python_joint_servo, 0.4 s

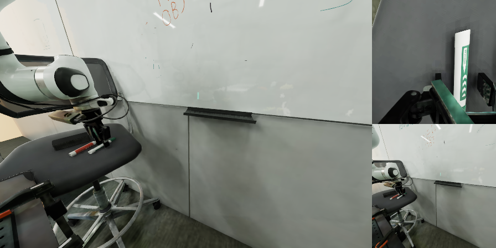R joints 33 24 0 -139 -12 166 32, 405 274 20, 5 0 -100, -21 98 -1, 48. Camera 249 -316 302, 75 55 -38, 59 -81 -2
arm.servo_j([0.577, 0.411, -0.009, -2.432, -0.209, 2.892, 0.565])
arm.gripper.move(0.048)

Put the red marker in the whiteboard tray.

arm.servo_j([0.573, 0.318, 0.012, -2.459, -0.191, 2.830, 0.559])
